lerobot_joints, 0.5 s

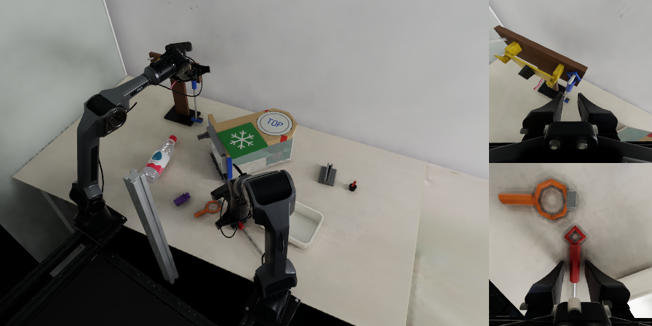R joints 45 97 -38 3 28 -17, 189 -104 13, 7 10 -99, 86 -51 1, 34. L joints -10 115 -111 30 58 -55, 528 240 267, 65 26 -72, 46 -88 10, 25. Camera -352 -370 993, 60 27 -75, 41 -91 0
{"right_j1.pos": 44.7, "right_j2.pos": 97.0, "right_j3.pos": -38.4, "right_j4.pos": 3.3, "right_j5.pos": 27.6, "right_j6.pos": -17.4, "right_grip.pos": 34, "left_j1.pos": -9.8, "left_j2.pos": 115.1, "left_j3.pos": -111.3, "left_j4.pos": 29.8, "left_j5.pos": 58.4, "left_j6.pos": -54.5, "left_grip.pos": 25}

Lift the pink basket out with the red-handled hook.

{"right_j1.pos": 43.5, "right_j2.pos": 86.4, "right_j3.pos": -41.3, "right_j4.pos": -0.2, "right_j5.pos": 38.4, "right_j6.pos": -17.2, "right_grip.pos": 34, "left_j1.pos": -9.8, "left_j2.pos": 115.1, "left_j3.pos": -111.3, "left_j4.pos": 29.8, "left_j5.pos": 58.4, "left_j6.pos": -54.5, "left_grip.pos": 25}
